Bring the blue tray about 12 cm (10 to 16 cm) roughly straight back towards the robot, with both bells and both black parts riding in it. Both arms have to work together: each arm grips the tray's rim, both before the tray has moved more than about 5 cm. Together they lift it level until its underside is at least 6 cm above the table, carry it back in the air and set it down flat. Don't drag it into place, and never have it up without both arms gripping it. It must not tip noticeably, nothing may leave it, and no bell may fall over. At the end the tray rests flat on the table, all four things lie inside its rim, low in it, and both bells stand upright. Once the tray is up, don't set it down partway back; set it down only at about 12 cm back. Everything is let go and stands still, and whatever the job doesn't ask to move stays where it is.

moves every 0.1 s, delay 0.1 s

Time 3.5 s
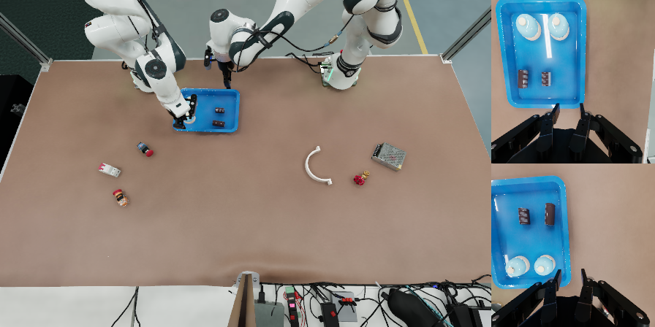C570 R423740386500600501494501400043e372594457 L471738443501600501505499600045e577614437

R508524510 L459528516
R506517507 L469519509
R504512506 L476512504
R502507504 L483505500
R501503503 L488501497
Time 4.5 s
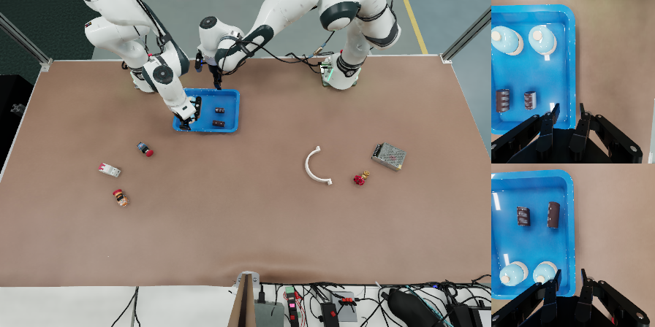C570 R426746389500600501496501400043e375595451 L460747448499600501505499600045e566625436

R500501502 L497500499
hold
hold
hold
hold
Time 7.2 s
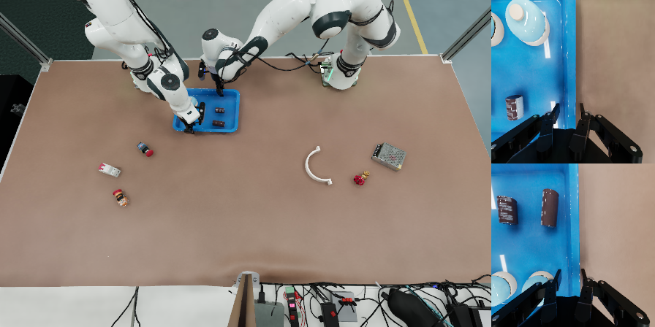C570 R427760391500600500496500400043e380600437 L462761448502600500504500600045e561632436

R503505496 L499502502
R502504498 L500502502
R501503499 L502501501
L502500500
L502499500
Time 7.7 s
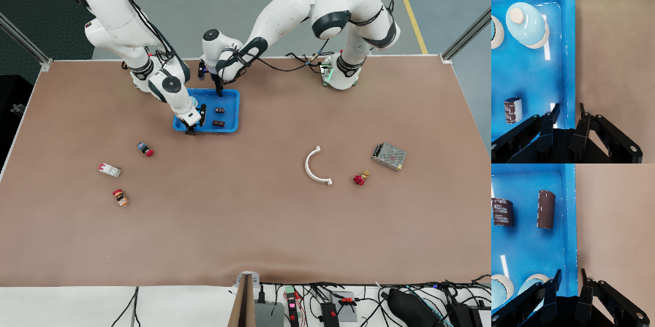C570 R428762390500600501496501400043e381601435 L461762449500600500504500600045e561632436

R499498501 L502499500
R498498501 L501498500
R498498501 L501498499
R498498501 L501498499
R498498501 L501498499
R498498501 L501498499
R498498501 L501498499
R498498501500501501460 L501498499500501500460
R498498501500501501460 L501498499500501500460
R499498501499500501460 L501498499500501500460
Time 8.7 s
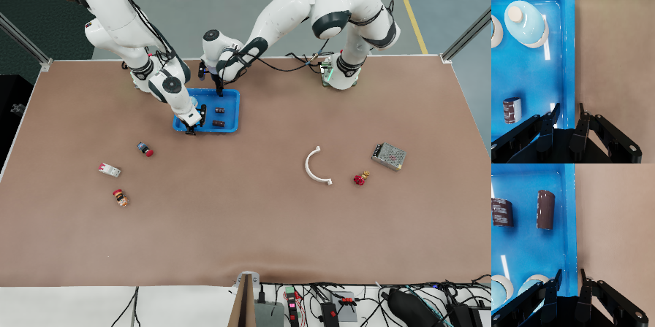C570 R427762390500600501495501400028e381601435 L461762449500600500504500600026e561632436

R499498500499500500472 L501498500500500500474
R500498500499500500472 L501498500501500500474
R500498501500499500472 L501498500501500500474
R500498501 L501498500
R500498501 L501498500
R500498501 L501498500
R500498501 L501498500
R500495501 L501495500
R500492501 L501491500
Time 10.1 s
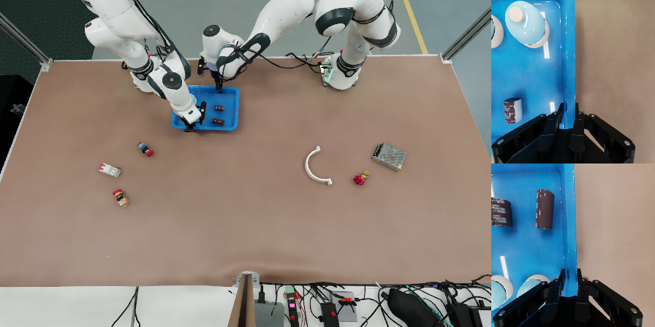C570 R428753389498600501495500400028e378598444 L461754449498600500504500600026e564628436

R499459502 L502458500
R499469502 L502467501
R499478502 L502476501
R499489502 L502486502
R500497502 L502493502
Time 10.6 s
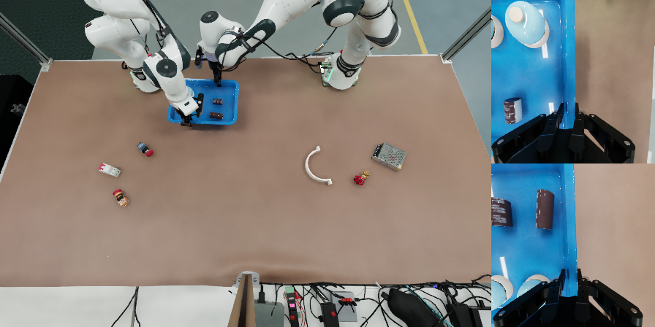C570 R427740389498600499495499400028e374595455 L461742448498600499505501600026e568622437

R501502502 L503497502
R501503502 L503498502502500497490
R502503501 L503498502
R502502500 L502499500
R500502498
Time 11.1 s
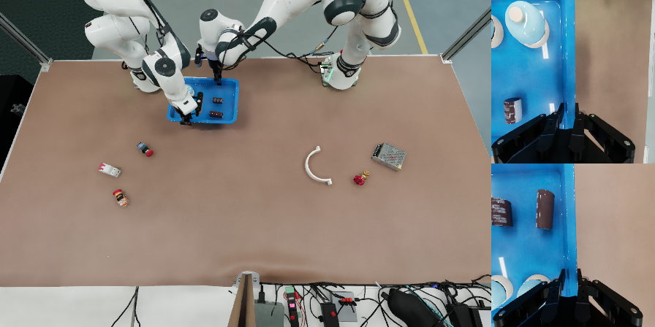C570 R428740390499600501494500400028e373594457 L462741449499600500505500600026e569621438

R499502498 L499502499
R498502498 L499502499
R498502499 L499503500
R498502500 L498503501
R498502500 L498503501
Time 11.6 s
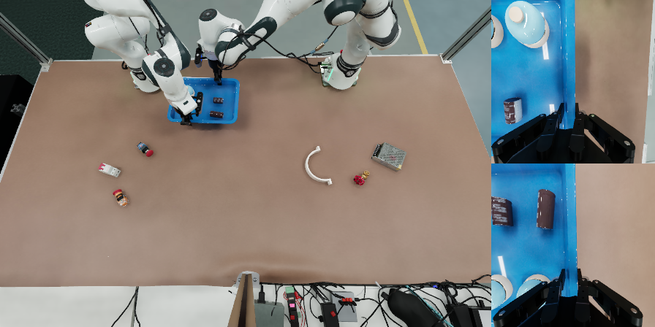C570 R428740390500600500495500400028e373594457 L462740448500600500505500600026e569621438

R498502500 L498503501
R498502500 L499503501
R499502501 L499503502
L500503502
L500502501
R501501504 L501502505
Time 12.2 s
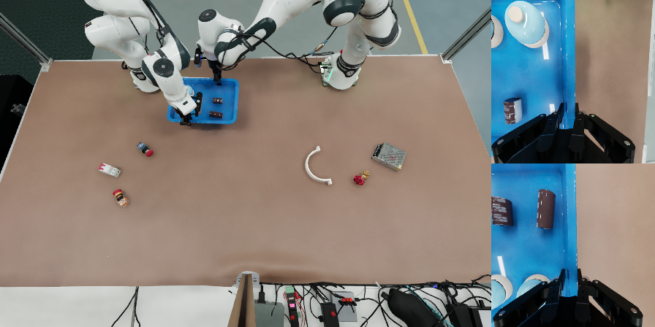C570 R427741390500600500495500400028e373594457 L461741449500600501506499600026e568622438

R501500508 L501501509
R500500518 L501501519
R500499528 L501500529
R500497539 L500499540
R499494547 L500498548
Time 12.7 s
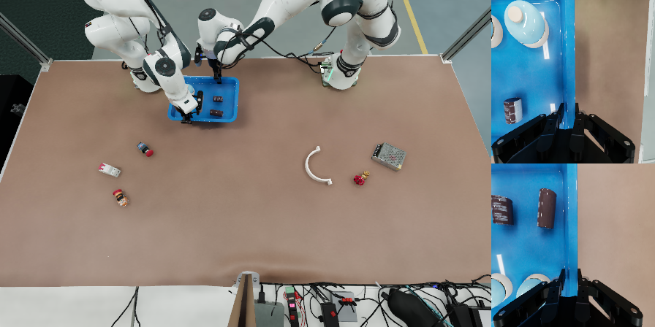C570 R427743396499600502497502400028e373594459 L462742455501600501505498600026e567622439

R499491538497502499490 L499496538
R498490539497503499490 L499497539
R498491540497504499490 L499498540
R499491531497504499490 L499498532
R499495532497504499490 L499502533
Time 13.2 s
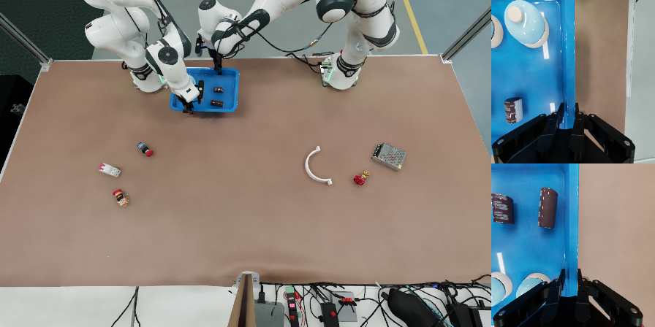C570 R427744411499600503498503400028e371594467 L462742469502600502506498600025e565623444

R499499531497504499490 L499506532
R499507527497503499490 L498514528
R499513523497503499490 L497520524
R498519515497503499490 L497526516498499502490
R498524509498503499490 L496531511499499503490
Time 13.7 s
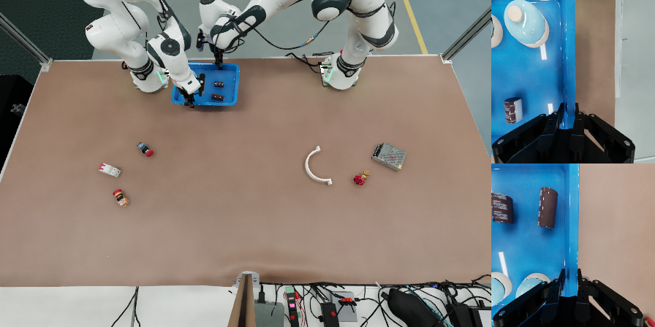C570 R427747419499600500498500400028e370594469 L462746478503600501506499600025e563625447

R500529506500503500490 L497533508499498503490
R501531503501503500490 L497534506500498503490
R502528501501503501490 L497530504500498503490
R502525501501503501490 L497527504500498503490
R502519501501503501490 L497521504499498503490
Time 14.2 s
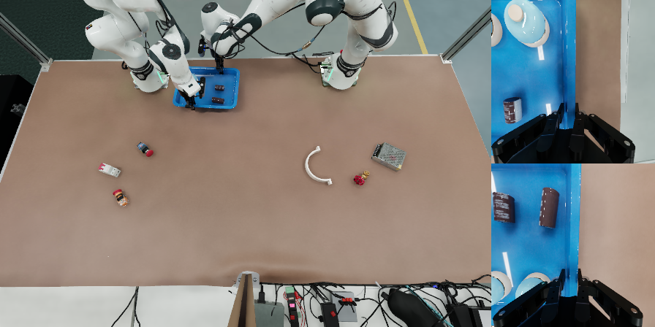C570 R426756421500600499498499400028e376595460 L462756479503600501507499600026e559629447

R503515501 L497516504499498503490
R504510500 L498512504499498503490
R503507500501503501490 L498509503499498503490
R503504500501503501490 L498507503499498503490
R503503499500503501490 L497506503498498503490
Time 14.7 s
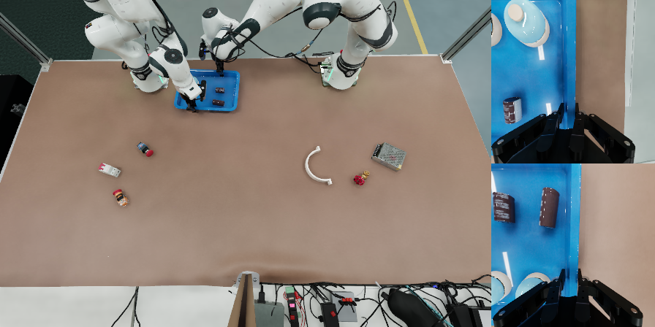C570 R426760421500600500498500400028e379596453 L462760479503600502506498600026e558632447

R503503499500503501490 L497506502498498503490
R502503499500503501490 L497506502498498503490
R502503499501504501490 L497505502499498503490
R502503499501504501490 L497505502499499503490
R502503499501504501516 L497505502499499503518
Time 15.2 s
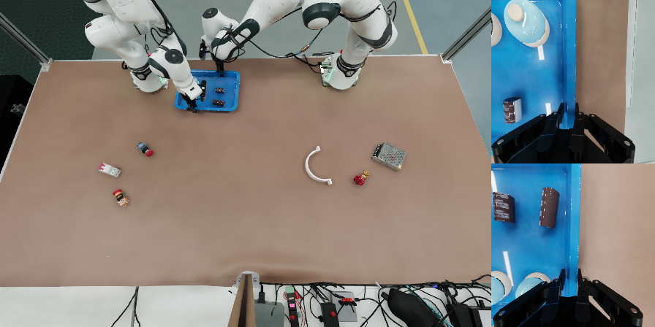C570 R427761421500600499498499400028e380596452 L462760479503600501506499600026e557632447

R502502499501504501516 L497504502499499503518
R502502499501504500516 L497504501499499503518
R503501498500504500508 L497502501499500503511
R505500498 L495499501499502504500
R506500499 L496497500499502503500
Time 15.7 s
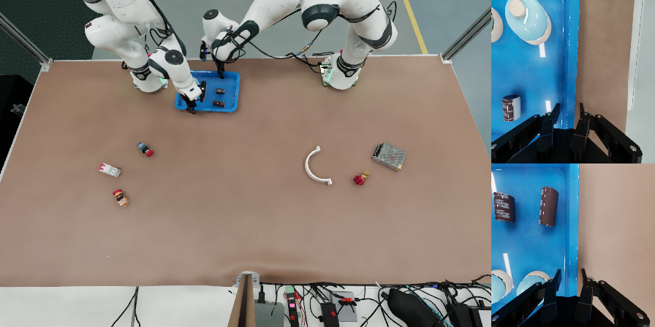C570 R426761421499600500496500400043e380596451 L462762480502600501503499600044e557633447

R505500499 L498497500
R504500500 L499497499
R502500501 L500497499
L501497498
L501497498
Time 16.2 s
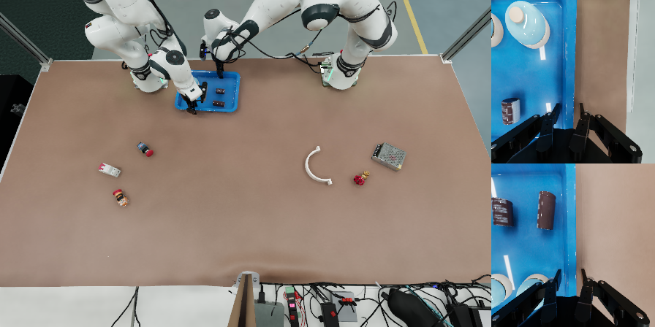C570 R427761421500600500495500400043e380597451 L461763480500600501504499600044e557633447

R500491501 L501488498
R500482501 L501478498
R500463501 L502461499
R500445500 L504447500
R500432499497497499516 L508438501501501498516
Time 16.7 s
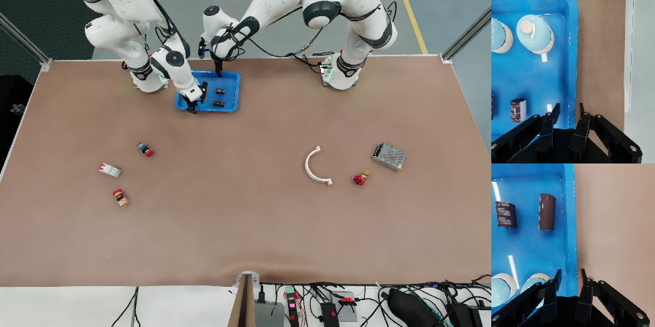C570 R428758421499600504493504400043e377596458 L459756479497600499504501600044e559629448

R498425498496497498516 L511435501502500497516
R496435499496498498535 L512446500502501496534
R496447501497498497522 L513459500502501496521
R497467503498498497519 L512477502503501496519
R498483504500498497505 L511490503504501496505
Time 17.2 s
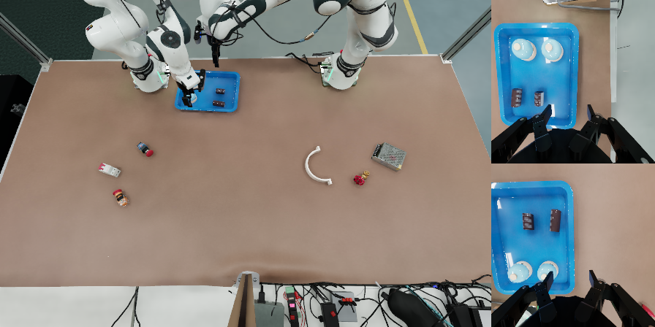C570 R427737419497600500494499400080e364594479 L459736479497600497504503600079e565621450

R498493505501499497500 L511498504504501496500
R498498506501499497500e494503513 L510500503504501496500
R499498506501499497500 L509499503504501496500
R498498506501498497500 L508498504504501497500
R497498504 L506498502503501497500
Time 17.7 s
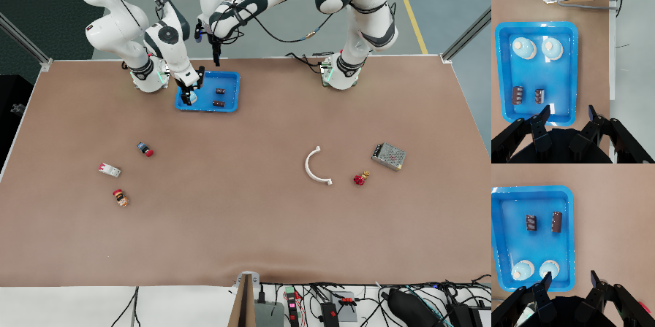C570 R428736420499600501494501400080e361595483 L460736479498600498504502600080e566620449

R496497502 L504498501
R497497500 L502499501
R498497499
R499498499
hold
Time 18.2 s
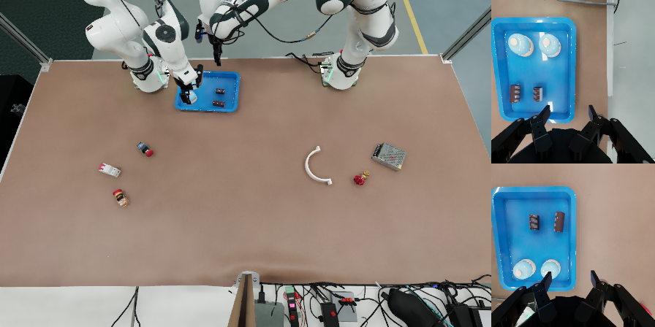C570 R427735421500600500496500400080e360596486 L462735480500600500505500600080e566620448

hold
hold
hold
hold
R501502500
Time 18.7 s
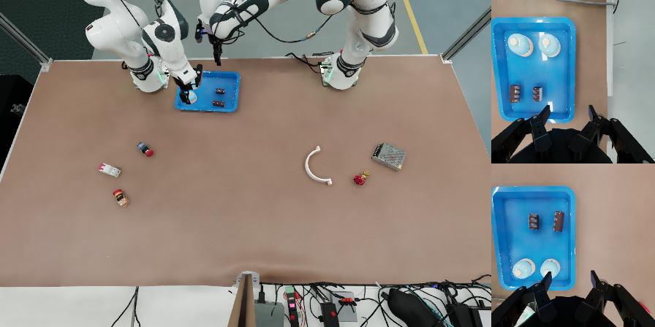C570 R427735421500600499496499400080e359596486 L462735480500600500505500600080e566620449

R501502500
R502502500
R502502500
R502502501
R502501500
R502501500
R502501500
R502501500
R502500500
R502500499
R502499499
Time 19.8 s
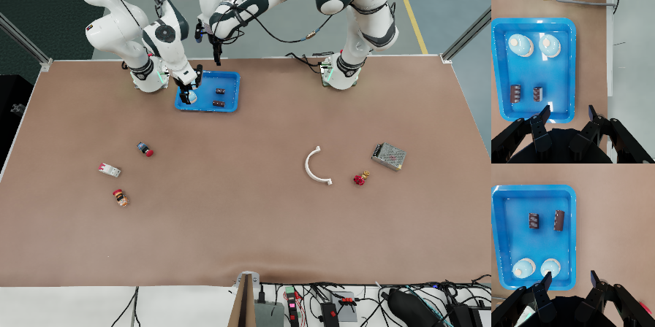C570 R427735421500600500496500400080e360596486 L461735480500600500505500600080e566620449

R502499499
hold
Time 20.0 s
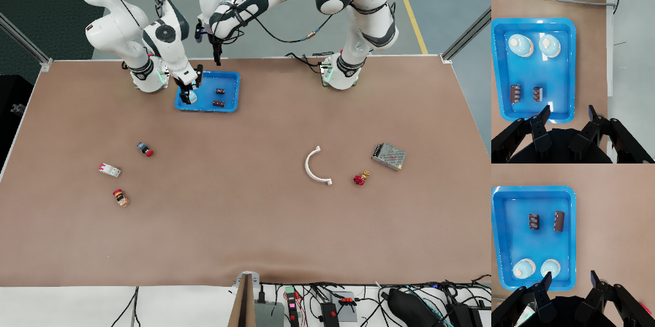C570 R427735421500600500496500400080e360596486 L461735480500600500505500600080e566620449

done
